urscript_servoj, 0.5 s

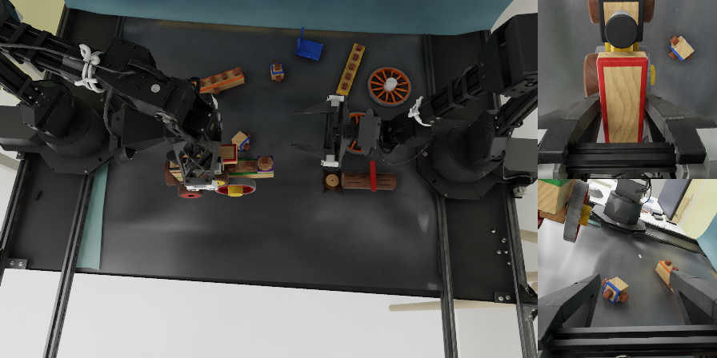R joints 0 13 63 0 -77 -23, 2 -62 138, 0 100 0, 92 0 39, 63. L joints -19 3 -2 2 86 156, -112 95 239, 1 -5 -100, 99 11 1, 31. Camera -307 -14 811, 27 1 -96, 7 -100 1
servoj([-0.0062, 0.2263, 1.1056, -0.0050, -1.3382, -0.4036]) # right
rq_move(8) # right
servoj([-0.3237, 0.0511, -0.0321, 0.0346, 1.5052, 2.7156]) # left
rq_move(135) # left

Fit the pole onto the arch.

rq_move(9) # right
servoj([-0.3436, -0.2069, 0.4790, 0.0306, 1.2726, 2.7514]) # left
rq_move(255) # left
